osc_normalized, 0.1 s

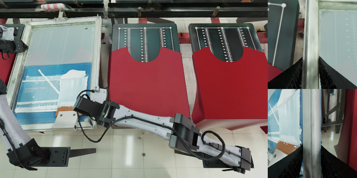R 225 206 22, 37 44 -82, 2 -88 -47, 41. L 573 646 15, 54 -1 -84, 5 -100 5, 35. Camera 49 2 714, 36 1 -93, 1 -100 -1

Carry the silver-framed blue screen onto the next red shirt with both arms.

[-0.004, 0.001, 0.000, -0.002, -0.001, 0.009, 1.00, 0.005, -0.002, 0.011, 0.002, -0.008, 0.002, 1.00]
